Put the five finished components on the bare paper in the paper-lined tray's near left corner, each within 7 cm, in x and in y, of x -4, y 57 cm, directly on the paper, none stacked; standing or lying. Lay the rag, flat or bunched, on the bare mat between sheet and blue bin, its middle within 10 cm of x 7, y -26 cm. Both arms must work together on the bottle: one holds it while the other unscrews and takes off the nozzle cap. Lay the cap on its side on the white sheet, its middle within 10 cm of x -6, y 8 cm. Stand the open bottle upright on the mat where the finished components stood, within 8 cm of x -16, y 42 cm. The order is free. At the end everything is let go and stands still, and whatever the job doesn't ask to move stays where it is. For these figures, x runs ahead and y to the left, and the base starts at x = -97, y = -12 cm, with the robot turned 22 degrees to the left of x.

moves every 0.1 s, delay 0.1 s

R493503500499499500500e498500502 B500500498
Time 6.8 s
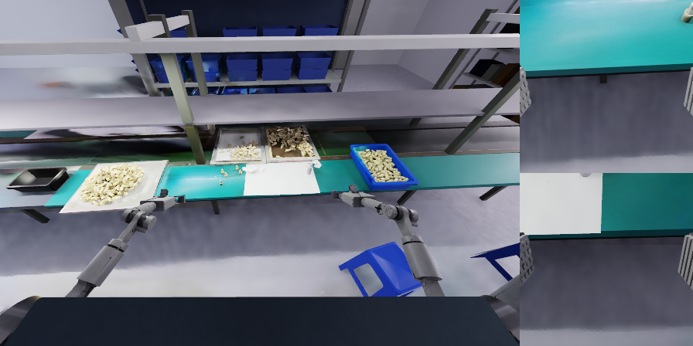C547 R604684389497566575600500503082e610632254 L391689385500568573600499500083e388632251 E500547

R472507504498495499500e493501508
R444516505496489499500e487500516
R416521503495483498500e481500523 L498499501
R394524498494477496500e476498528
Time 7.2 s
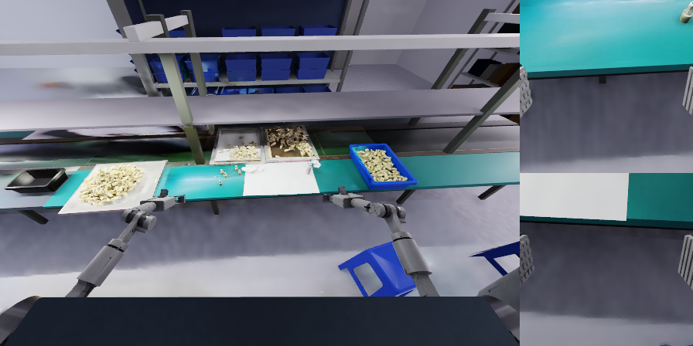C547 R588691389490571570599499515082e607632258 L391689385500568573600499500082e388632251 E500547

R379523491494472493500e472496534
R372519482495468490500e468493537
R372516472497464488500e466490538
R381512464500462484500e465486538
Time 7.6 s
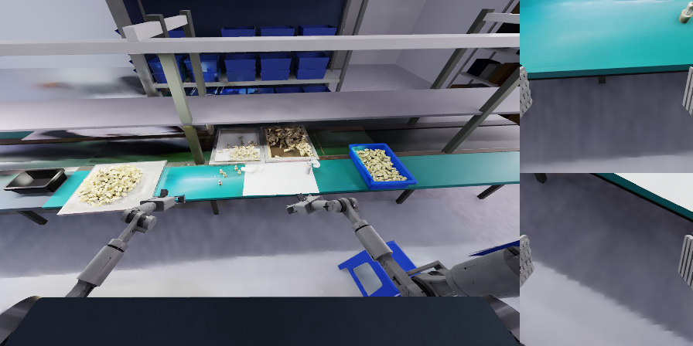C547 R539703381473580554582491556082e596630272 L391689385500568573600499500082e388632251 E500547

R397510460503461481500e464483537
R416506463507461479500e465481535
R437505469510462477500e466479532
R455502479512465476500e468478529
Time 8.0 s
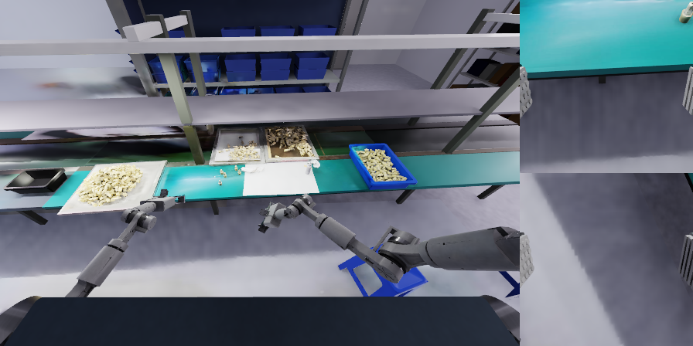C547 R501710363472587541533469589082e582623286 L391689385500568573600499500082e388632251 E500547

R470499491513469477500e470478526
R481496500513473480500e475479521
R488493506512479484500e481483516
R492492508510485488500e485487511
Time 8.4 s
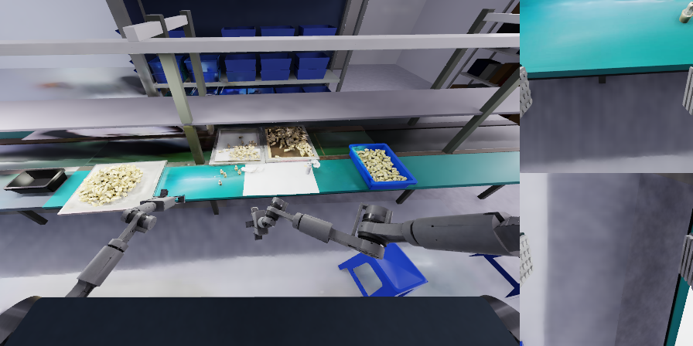C547 R492711359482587545481452585082e572615296 L391689385500568573600499500082e388632251 E500547

R494493507507491493500e490491507
R494495504503496498500e495496503
R495496502
R495496501
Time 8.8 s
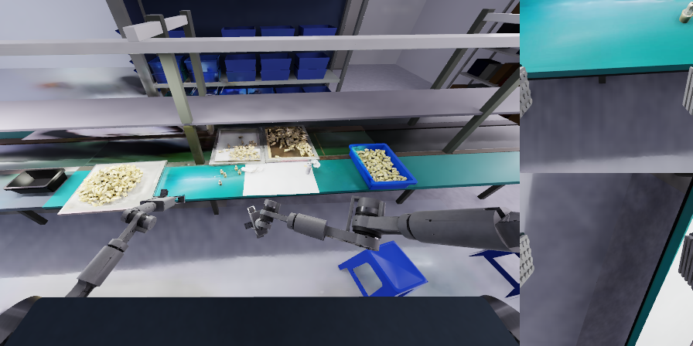C547 R492710361486586550466448579082e569612299 L391689385500568573600499500082e388632251 E500547

R495496501
R495496501
R495497501
R497498501
R498499501
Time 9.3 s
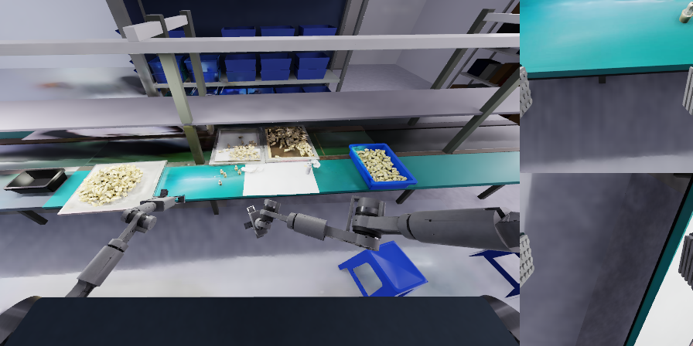C547 R491710361485585550466448579082e568612299 L391689385500568573600499500082e388632251 E500547

hold
hold
hold
R497502500502500499500 L513501492
R496504499504499498500 L526502484498500500500
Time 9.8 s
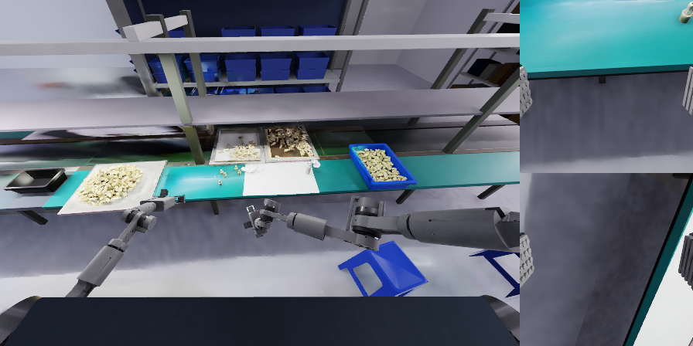C547 R491710361485585551466448578082e568612299 L391689385500568573600500500082e389632251 E500547

R495503498504499498500 L525504485e501500492
R495504498504499499500 L524503486e495499492
R495505498504498499500e495503505 L528503483498501501500
R496503500504498498500 L523503485
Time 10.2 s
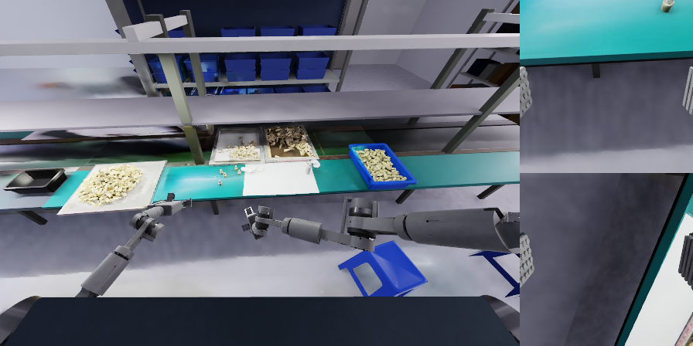C547 R489711361487582556463443574082e564611298 L402690378499570571600500501082e391633246 E500547

R495504499504499498500 L524503486499501500500e497514495
R495503502506498497500 L527503482498500500500e493520496
R495504501505498498500e500520502 L524504486
R496505499504499498500 L523504487499501500500
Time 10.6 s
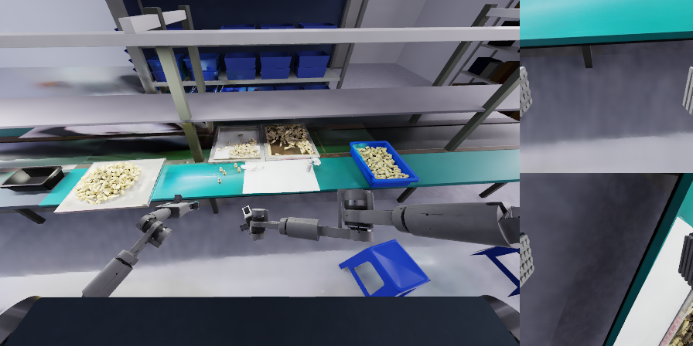C547 R489705359487578561460439569082e564608299 L415684369500572570600500500082e394633242 E500547

R494506499504499499500 L528504483498501500500e500523501
R495506499504499499500 L525504486e492520506
R496505499504499499500 L523503487499501500500
R494505500505498498500 L527503484
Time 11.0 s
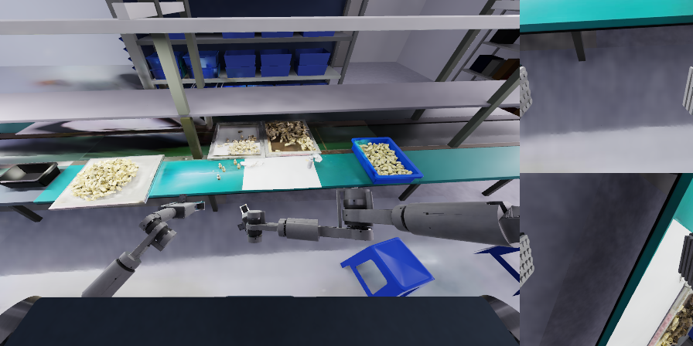C546 R486697362488575565458437565082e562606304 L422675366499574568600500500082e392632246 E500547

R495505500504498498500 L524503487499500500500e500523510
R495505500504499499500 L524504486498500500500e495524516
R494506499505499499500 L528503485
R496506499504499499500 L524502488499501500500
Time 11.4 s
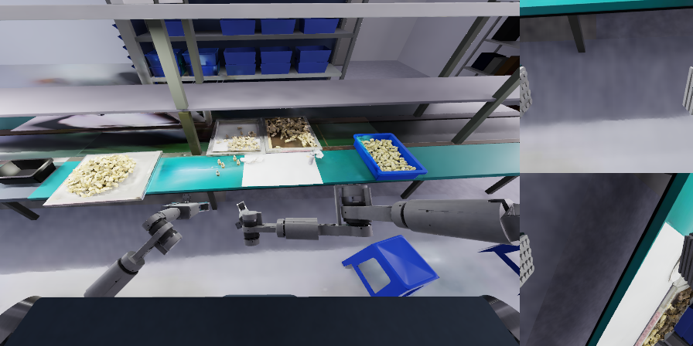C546 R483689362489571570456434560082e562603306 L432666361499575566600501500082e392630251 E500547

R502504499495502504500 L522503489e500514515
R508503498487505509500 L522502489e493504515
R512501500486507510500 L521502488499501501500
R513503500486507510500 L522502487
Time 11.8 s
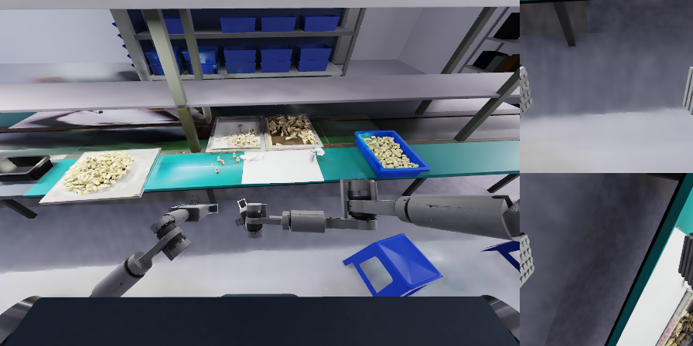C547 R485685358485578561466438571082e568602307 L441662352500577564600500499082e395630252 E500547

R511503498486507511500 L522501487498500499500e503499510
R513502500486507511500 L523502486e499499515
R513502499485507511500e529497512 L523501488
R513502500486507510500e528496511 L522502487499501501500
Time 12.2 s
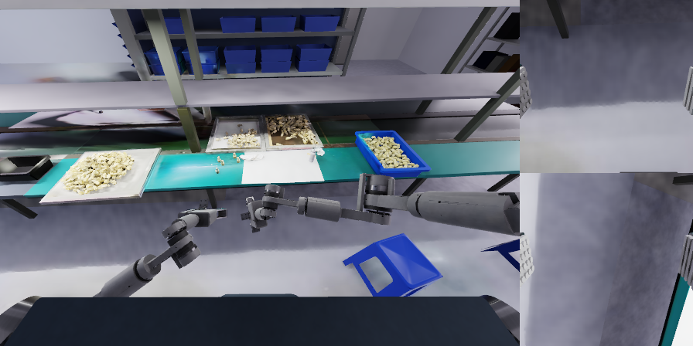C547 R488686356477586546481450584082e579603310 L450662347501578563600499499082e398630255 E500547

R513502500487507510500 L522502486e506498514
R511502500488506509500 L521502488498500500500e501498519
R509503501491504506500 L513500494
R509502499490505507500 L506500498
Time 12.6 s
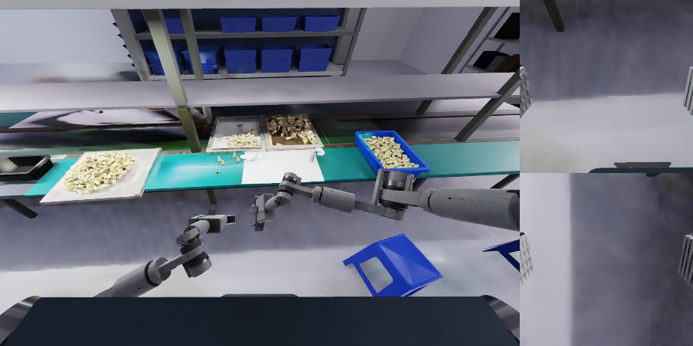C547 R492686355468589532495465593082e589602313 L458663342501579561600500499082e400630259 E500547

R510502498487506509500 Le489497517
R509503501492504505500 Le485496523
R508502501493504505500 L500499502
R506501498491504507500
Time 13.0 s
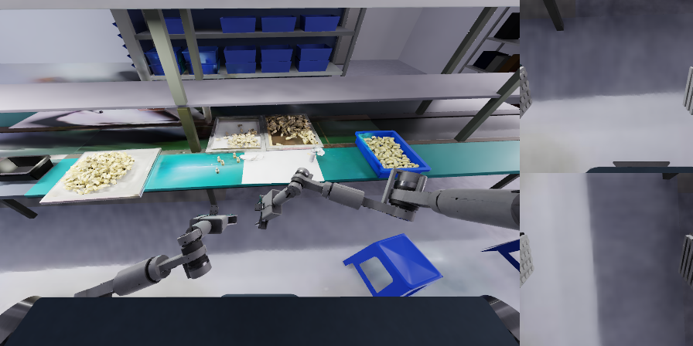C547 R494686354459589520505480598082e597603313 L459663342501579561600500499082e398629265 E500547

R508503500491504506500 Le491496514
R506502500495503503500 Le488495520
R505501500496503503500
R504501499494503505500
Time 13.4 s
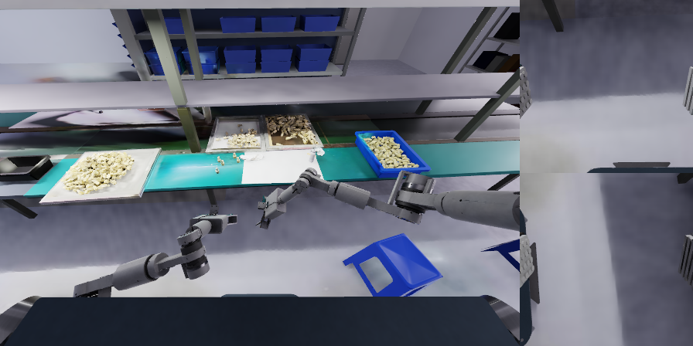C547 R497687353455588514510489599082e600604312 L459663342501579561600500499082e396628269 E500547

R506502500493503505500 Le491495515
R506502500493503505500 Le490494519
R504502500495503503500
R503502500
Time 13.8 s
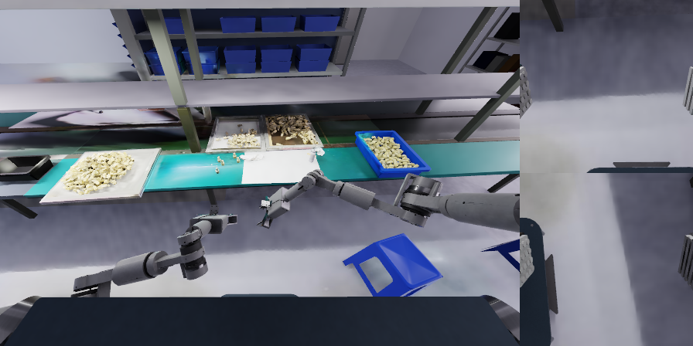C547 R498687353449586508514499599082e603605311 L459663342501579561600500499082e395627272 E500547

hold
hold
hold
hold
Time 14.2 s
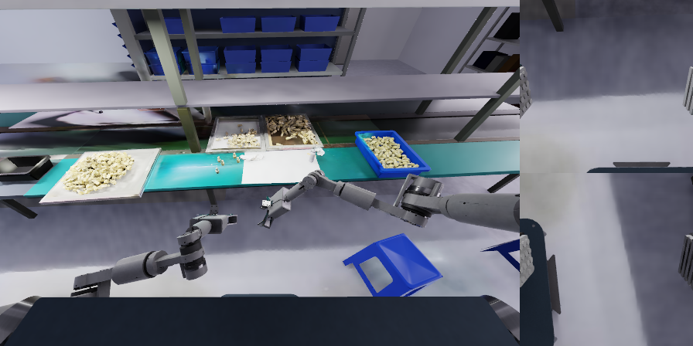C547 R499687353449586507515500599082e604605310 L459663342501579561600500499082e394627273 E500547

hold
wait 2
B505500501
B510500501
B515501501
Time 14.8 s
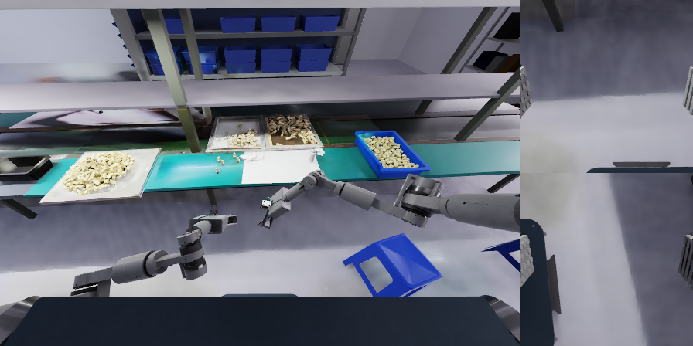C547 R499687353449586507515500599082e604605311 L459663342501579561600500499082e394627274 E500547

B518501501
B518501501
B518501501
B518501501
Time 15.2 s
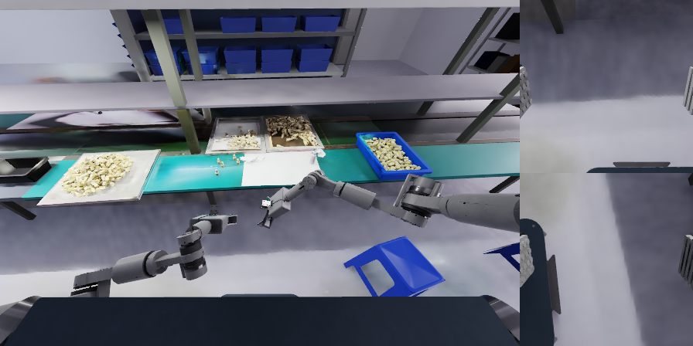C547 R502688357449586507514500599082e607606316 L462664345500579561600500500082e398627276 E500547

B518501501
B518501501
B518501502
B518501502
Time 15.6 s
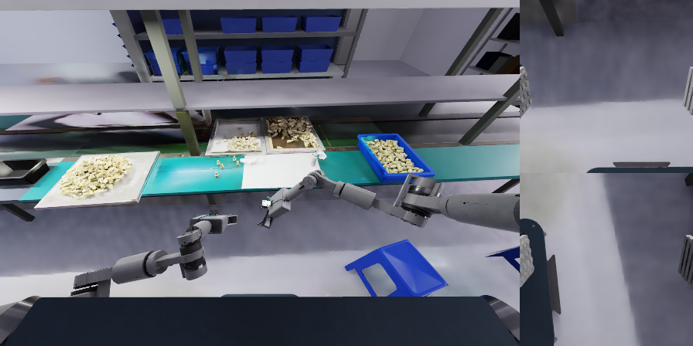C546 R500685356449586508515500599082e604603314 L460661345501579561600500499082e395625277 E500547

B519501501
B519502501
B519502501
B518502501
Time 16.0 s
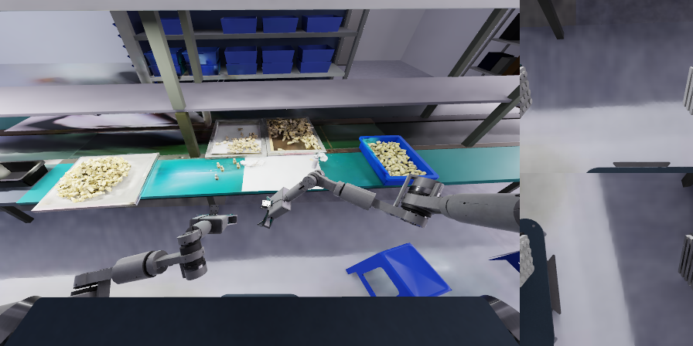C547 R501689354449586507514500599082e606607313 L461665342500579561600500500082e397628273 E500547

B518501501
B518501501
B518501501
B518501501
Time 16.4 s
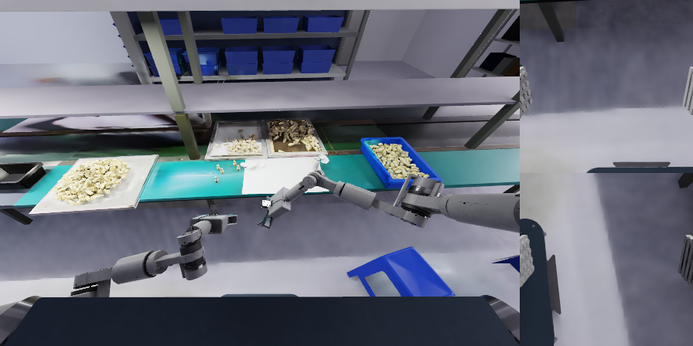C547 R501688357449586507513500599082e606606316 L461664345500579561600500501082e397628275 E500547

B518501501
B519501502
B519501502
B519502501
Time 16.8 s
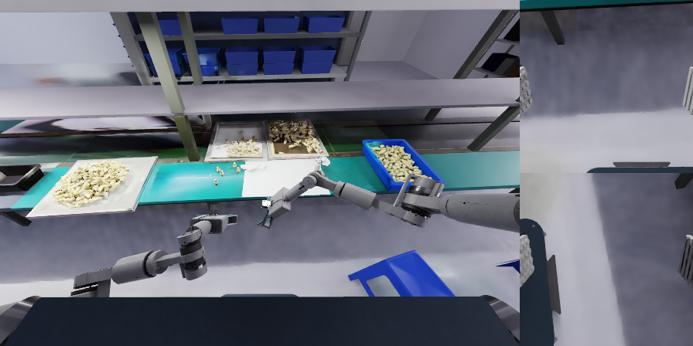C547 R499688355449586507514500599082e604606313 L459664343500579561600500499082e395627274 E500547

B518502501
B518502501
B518501501
B518501501
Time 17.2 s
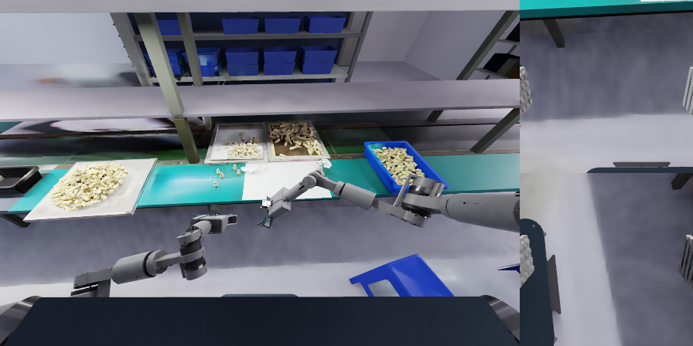C547 R499687355449586507515500599082e605605313 L460663344501579561600500499082e395627275 E500547

B519501501
B519501501
B518501502
B518501502
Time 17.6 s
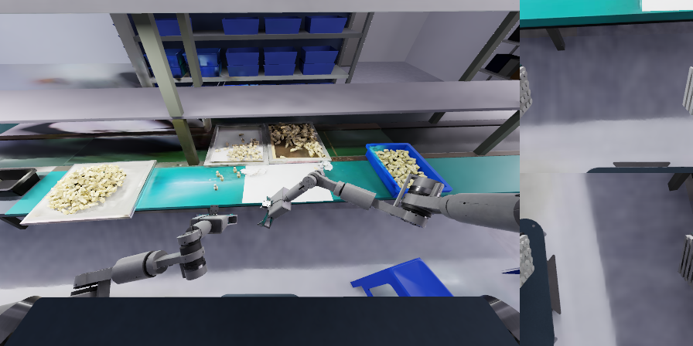C547 R498689356449586507514500599082e604607314 L459665344500579561600500500082e394629275 E500547

B518501501
B518502501
B519502501
B519502501
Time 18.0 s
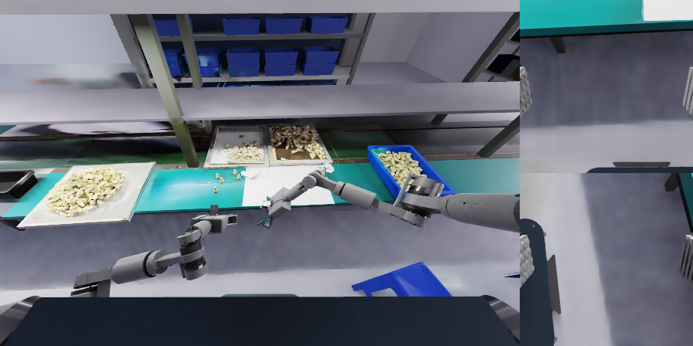C547 R498687356449586508516500599082e603605313 L458663345501579561600500498082e393626277 E500547

B519501501
B518501501
B518501501
B518501501
